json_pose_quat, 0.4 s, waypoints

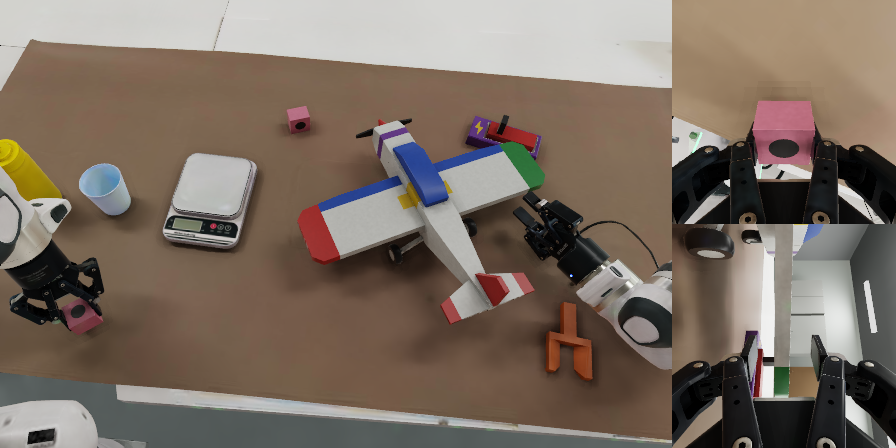R 508 -313 83, 76 65 0, 0 0 100, 50. L 232 445 47, -28 -22 -93, 61 -79 0, 45. Camera -4 8 856, 49 3 -87, 9 -100 2
{"right": {"position": [0.508, -0.313, 0.083], "rotation": [0.296, 0.298, 0.641, 0.643], "gripper": 0.050}, "left": {"position": [0.232, 0.445, 0.047], "rotation": [0.061, 0.931, 0.316, -0.173], "gripper": 0.045}}

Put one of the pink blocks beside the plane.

{"right": {"position": [0.508, -0.313, 0.084], "rotation": [0.296, 0.298, 0.640, 0.643]}, "left": {"position": [0.328, 0.352, 0.094], "rotation": [0.052, 0.935, 0.307, -0.167], "gripper": 0.004}}
